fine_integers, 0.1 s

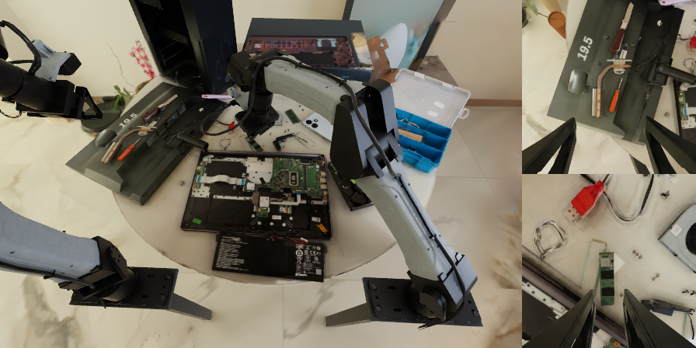R 416 53 48, 18 15 -97, 63 -77 0, 32. L 320 429 206, 47 -6 -88, -9 -100 2, 70. Camera -77 -2 556, 57 5 -82, 5 -100 -3
41581,5299,4762,-28662,-10214,-3435,3153,31955,42916,20587,30018,-1288,7626,7035

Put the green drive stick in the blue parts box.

41512,5216,4602,-28685,-10196,-3341,3158,32352,43330,20919,30153,-1239,7952,7048
